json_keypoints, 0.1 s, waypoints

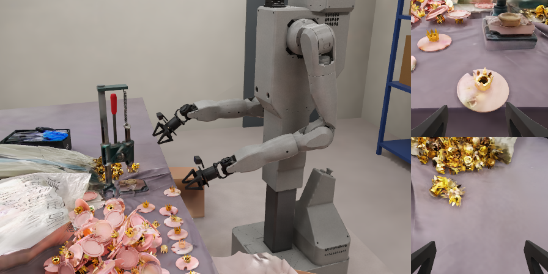R 592 -274 129, 80 -3 -61, 5 -99 11, 89. L 556 116 40, 94 -7 -32, -7 -100 0, 56. Base. Camera 1050 1800 906, -31 -89 -34, -94 33 0
{"right": {"points": [496.9, -270.9, 201.8, 589.8, -220.2, 123.3, 594.8, -328.4, 135.0]}, "left": {"points": [442.2, 124.1, 78.6, 552.7, 77.9, 39.9, 558.4, 153.5, 40.1]}, "base": [0.0, 0.0, 0.000]}

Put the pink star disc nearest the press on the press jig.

{"right": {"points": [502.6, -274.0, 234.3, 595.4, -216.0, 160.9, 607.8, -323.6, 172.4]}, "left": {"points": [478.5, 124.3, 81.8, 588.6, 77.0, 43.5, 594.8, 152.7, 42.9]}, "base": [-0.2, 0.0, 0.000]}
